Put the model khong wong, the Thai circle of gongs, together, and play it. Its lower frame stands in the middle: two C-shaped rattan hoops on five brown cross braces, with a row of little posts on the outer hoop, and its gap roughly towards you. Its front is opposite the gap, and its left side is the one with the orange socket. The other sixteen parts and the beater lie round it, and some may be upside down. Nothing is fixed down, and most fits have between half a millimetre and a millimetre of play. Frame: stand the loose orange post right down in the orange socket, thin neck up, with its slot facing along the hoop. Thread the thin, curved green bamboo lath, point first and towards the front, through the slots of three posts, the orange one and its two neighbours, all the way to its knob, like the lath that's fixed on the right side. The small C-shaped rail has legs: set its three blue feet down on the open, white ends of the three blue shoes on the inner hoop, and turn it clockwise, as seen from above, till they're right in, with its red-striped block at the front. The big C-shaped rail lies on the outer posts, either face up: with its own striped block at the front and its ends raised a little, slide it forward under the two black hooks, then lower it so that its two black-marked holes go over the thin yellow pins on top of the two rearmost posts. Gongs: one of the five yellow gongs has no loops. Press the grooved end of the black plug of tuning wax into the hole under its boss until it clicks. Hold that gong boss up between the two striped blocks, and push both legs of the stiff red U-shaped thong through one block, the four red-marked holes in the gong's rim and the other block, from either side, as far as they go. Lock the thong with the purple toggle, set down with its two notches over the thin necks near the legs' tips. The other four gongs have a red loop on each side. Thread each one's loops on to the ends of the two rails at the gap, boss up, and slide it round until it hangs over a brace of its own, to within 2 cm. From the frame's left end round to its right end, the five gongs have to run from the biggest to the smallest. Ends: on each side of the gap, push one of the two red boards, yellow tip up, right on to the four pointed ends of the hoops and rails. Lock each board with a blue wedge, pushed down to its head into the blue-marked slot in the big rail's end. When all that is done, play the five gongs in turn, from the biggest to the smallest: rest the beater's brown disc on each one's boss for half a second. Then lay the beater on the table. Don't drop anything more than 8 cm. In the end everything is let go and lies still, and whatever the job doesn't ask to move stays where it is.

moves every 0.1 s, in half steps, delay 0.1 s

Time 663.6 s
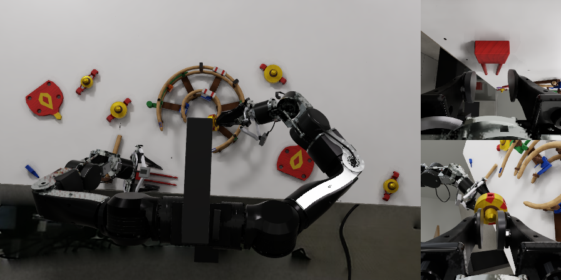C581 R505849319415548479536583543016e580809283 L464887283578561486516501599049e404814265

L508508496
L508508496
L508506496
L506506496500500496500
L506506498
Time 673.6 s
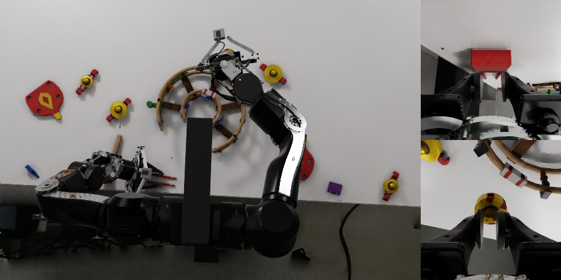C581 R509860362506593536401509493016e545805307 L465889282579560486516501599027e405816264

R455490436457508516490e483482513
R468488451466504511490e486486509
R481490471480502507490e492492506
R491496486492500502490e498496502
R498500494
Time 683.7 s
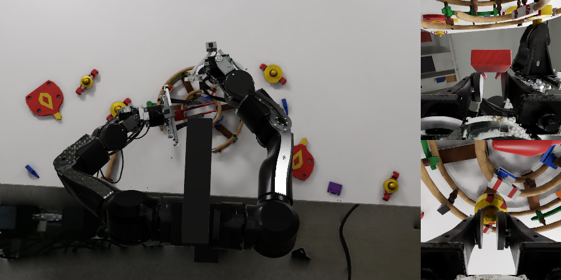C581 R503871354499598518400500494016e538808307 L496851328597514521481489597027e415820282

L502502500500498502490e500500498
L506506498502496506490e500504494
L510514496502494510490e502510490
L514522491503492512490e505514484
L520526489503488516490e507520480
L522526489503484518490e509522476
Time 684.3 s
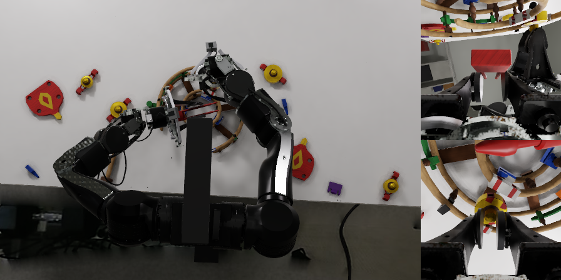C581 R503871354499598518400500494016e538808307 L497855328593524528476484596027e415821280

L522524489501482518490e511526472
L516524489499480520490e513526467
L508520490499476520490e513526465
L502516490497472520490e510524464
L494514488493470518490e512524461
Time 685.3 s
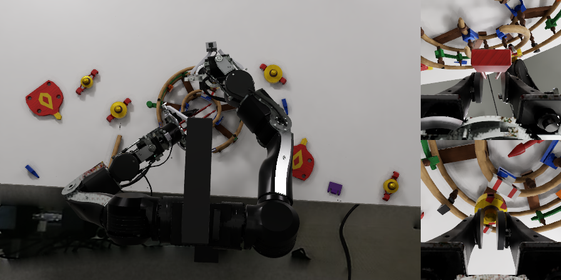C581 R503871354499598518400500494016e538808307 L493862326559555559443477579027e419830266

L485504485492484504490e507510478
L494504490494490502490e505506486
L498502494496494500490e504504494
hold
hold
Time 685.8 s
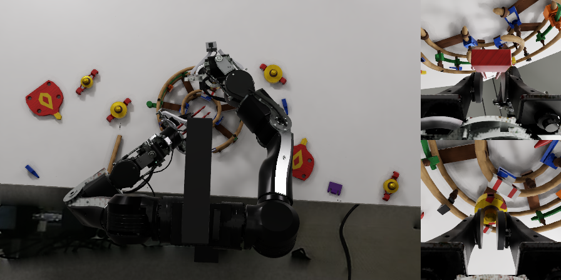C581 R503871354499598518400500494016e538808307 L491862324553559561438478575027e420832262

hold
hold
hold
L507512516496486492490e520514497
L512540544485452479490e564540489
L516570555473426467490e603558480
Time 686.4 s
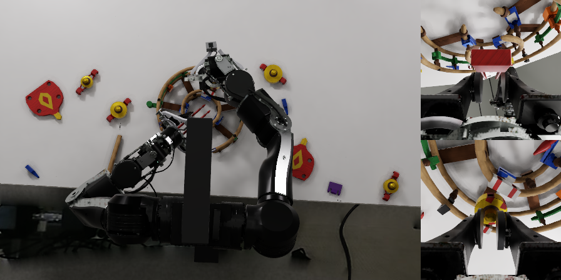C581 R503871354499598518400500494016e538808307 L490865329546558567426484565027e424834261

L523570531473438469490e599548478
L522538507483472483490e556524488
L512512499494494494490
hold
hold
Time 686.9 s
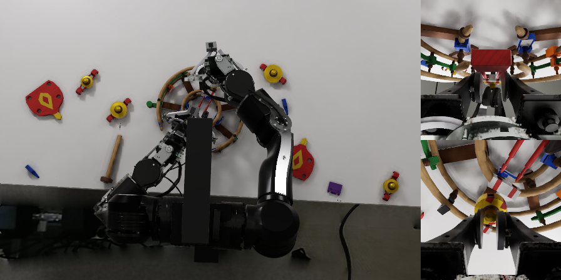C581 R503871354499598518400500494016e538808307 L494873332536561570410502544027e437841259

hold
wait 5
R500500498
L502500504502498502490
R500502498 L502500506
L502500504
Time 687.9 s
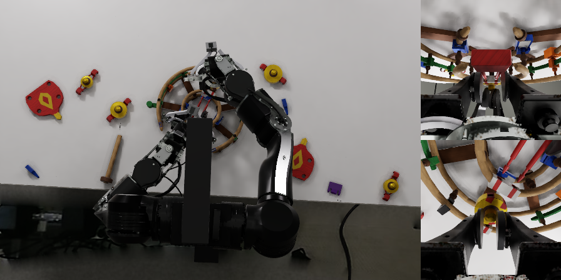C581 R503871354499598518400500494016e538808307 L493873333535561571410501543027e437841259

R500500496500500498490 L504498504
L504500502
L504500502
L504500500
L504498498
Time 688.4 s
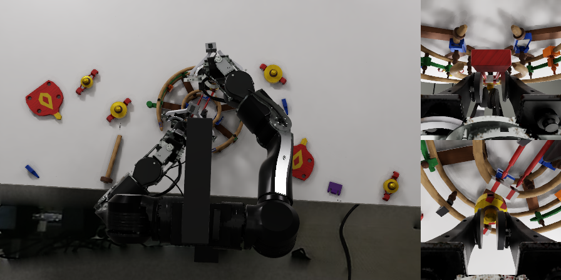C581 R502871353499598518400500495016e538809306 L493873334534561571410501543027e437841259

L504498498
L504500498
hold
hold
hold
hold
R502502500 L502498500
R504502502 L504498498500502498490
R504500502 L504498498
R504500502 L504498498
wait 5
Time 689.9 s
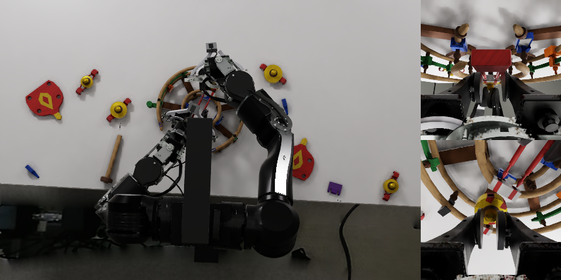C581 R503871353499598518400500494016e539809306 L494873334535561571410501543027e438841260

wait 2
L500502500
L502502502
L502504504
L502502506
L500502506
L502502506
L502502508
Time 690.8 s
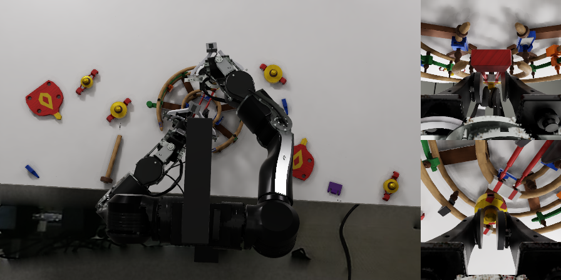C581 R503871353499598518400500494016e539809306 L494873334535561571410502543027e438841260

L502500506
L502500506502500498490
L502502506
L500502508504500498490
L500500508
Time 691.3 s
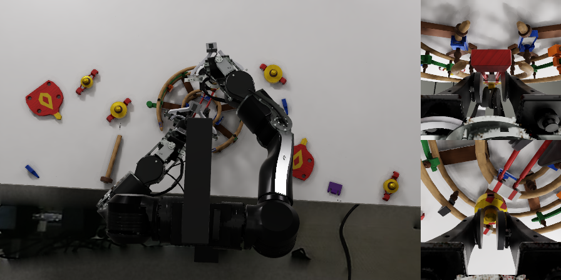C581 R503871353499598518400500494016e539809306 L495874335536560572410502543027e439841261

L500500506
hold
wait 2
L500500506
L502500506502500500490
L504500506
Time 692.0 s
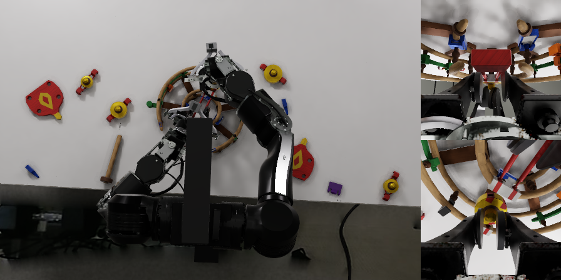C581 R503871353499598518400500494016e539809306 L495874336536559572410502543027e439841261

L504500506502500498490
L502500506504500498490
L502500504
hold
L504500502
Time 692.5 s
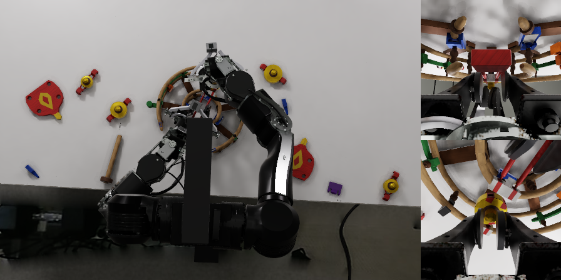C581 R503871353499598518400500494016e539809306 L496874337536558573410502543027e440841261

L504500504
L504500506
L504500506
L504500506
L504500506
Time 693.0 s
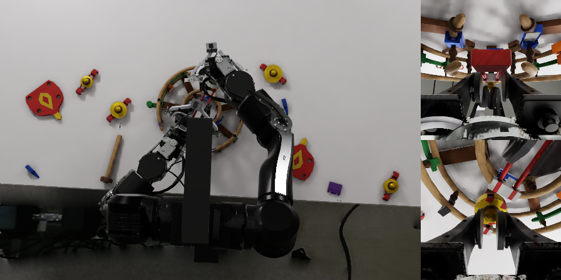C581 R503871353499598518400500494016e539809306 L496874338536557573410501543027e440841262

L502500504
hold
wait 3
R498500498498500498508
R496498498
R496498498
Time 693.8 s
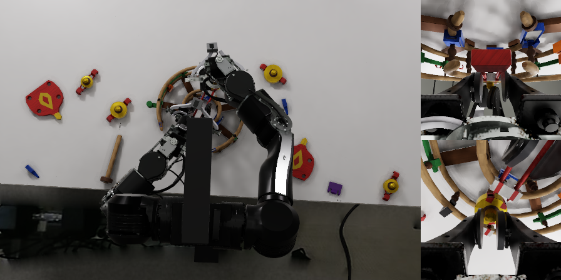C581 R504872353500599516400501495016e538809306 L496874339536557573410501543027e441841263

R494496500
R498496502
R498498502
R498498502
R496496502
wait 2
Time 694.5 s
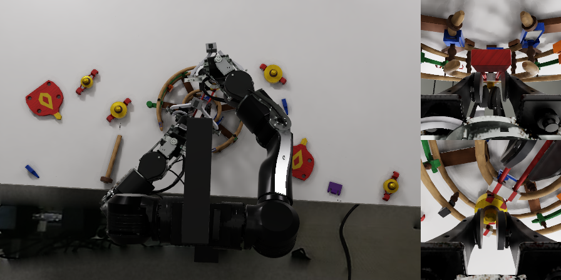C581 R503871353500599517400501495016e538808307 L496874339536557573410501543027e441841263

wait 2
L502500502
L502500504
L502500506
L502500506
L502500506
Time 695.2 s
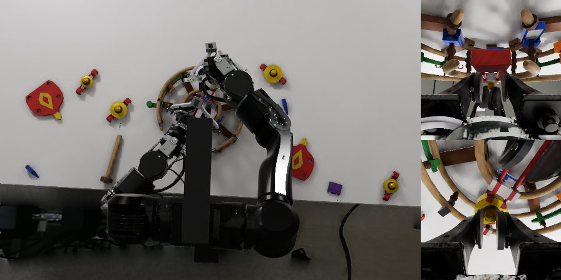C581 R503871353500599517400501495016e538808307 L497874340536557573410501544027e441842263

L502500504
L502500504
L502500504
L502500506
L502500506
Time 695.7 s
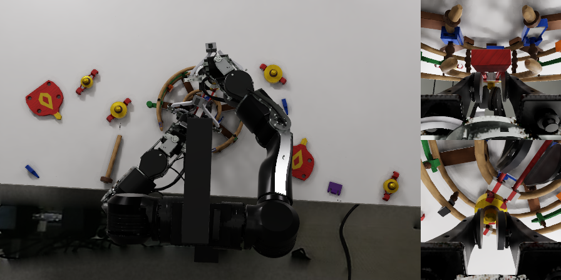C581 R503871353500599517400501495016e538808307 L497874341536557573410501544027e442842264

L502500506
L502500504
hold
hold
hold
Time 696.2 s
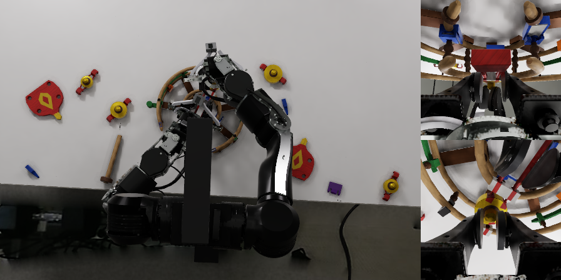C581 R503871353500599517400501495016e538808307 L498874341536557573410502544027e442842265

hold
L500500500500500500514
L500500500500500500506
L500500500
L496500502
L496500502
L496500502
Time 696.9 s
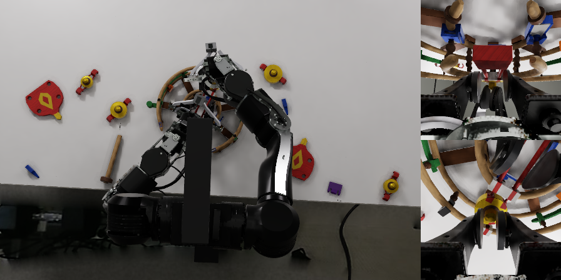C581 R503871353500599517400501495016e538808307 L498874341537557573410502544034e442842264

hold
L494500496
L494502490
L493502486
L491504486
L491504486
L492502488
L492502490
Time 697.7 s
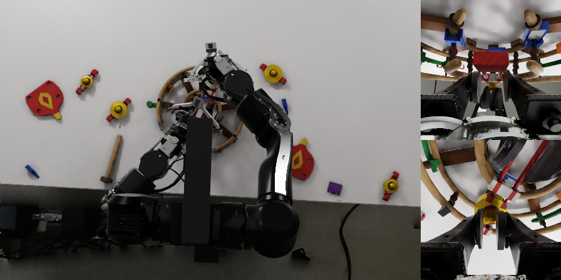C581 R503871353500599517400501495016e538808307 L497874339537558573410502544034e441842263

L494502492
L494502492
L494500492
L494500492
L494500492
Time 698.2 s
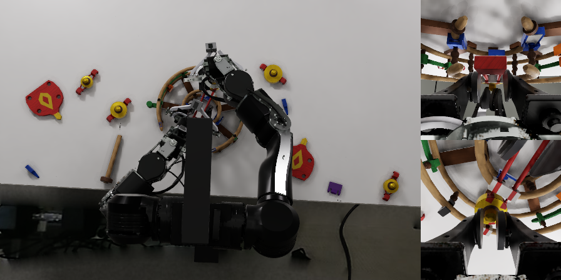C581 R503871353500599517400501495016e538808307 L496874337537558573410502544034e440841262

L496500492
L496500494
L496500494
L494500494
L494500494
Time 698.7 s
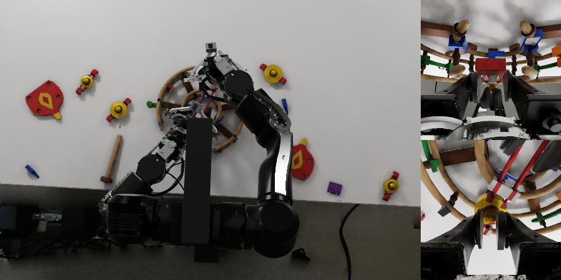C581 R503871353500599517400501495016e538808307 L496875336537558573410502544034e439841261

L494502494
L496500494
L496500494
L494500492
L494500494
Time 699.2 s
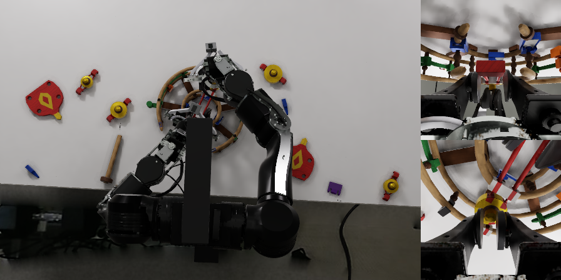C581 R503871353500599517400501495016e538808307 L495875335537558573410502544034e439841260

L496500496
hold
L498500500500500502466
L498500500500500502466
L498500498500500500473
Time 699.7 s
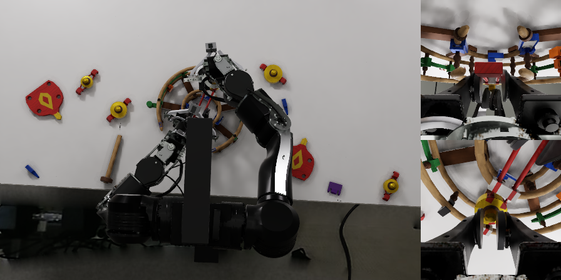C581 R503871353500599517400501495016e538808307 L495875335537558573410502544028e439841260

L498500498500500500473
L498500500500500500473
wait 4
L502500506
L504500510
L508498512498500500490
L509498514
L507498514
L506498512
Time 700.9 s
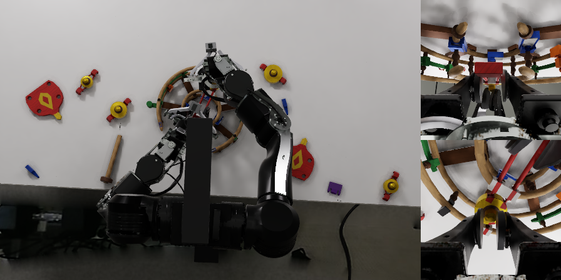C581 R503871353500599517400501495016e538808307 L495875336537559572410502545028e439841261

L506500510498498502490
L506500510
L506498510
L504498510
L504498508
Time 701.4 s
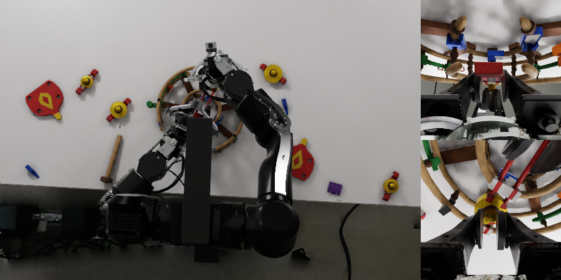C581 R503871353501598517400502494016e538808307 L496875338536560572410502544028e440841263

L504498510
L504498510500500500490
L504498510
L504498508
L504498508498500500490
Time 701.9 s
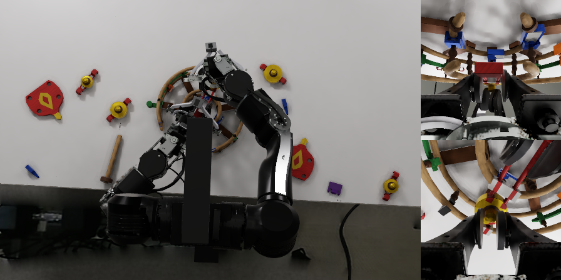C581 R503871353500599517400501494016e538808307 L497875339536560571410502544028e441841264

L506498508
L506498508
L506500508
L508500508
L506500506
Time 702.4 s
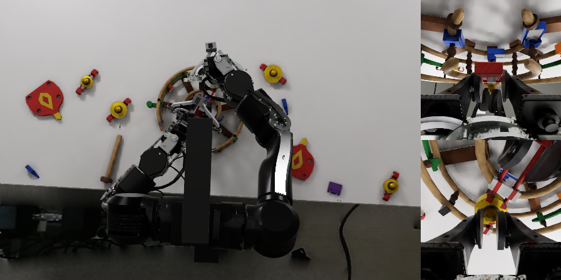C581 R503871353500599517400501494016e538808307 L497874340536561571410502544028e442841265

L506500504
L504500502
L504500502
L504500502
L504500502
L504500502
hold
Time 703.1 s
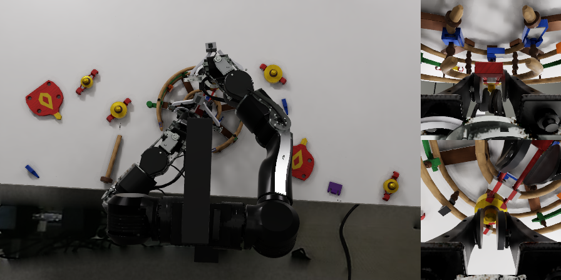C581 R503871353500599517400501494016e538808307 L497874341536561571410502544027e442841265

hold
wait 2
L502500498500500500514
L502500498500500500506
L502498498
L498500500
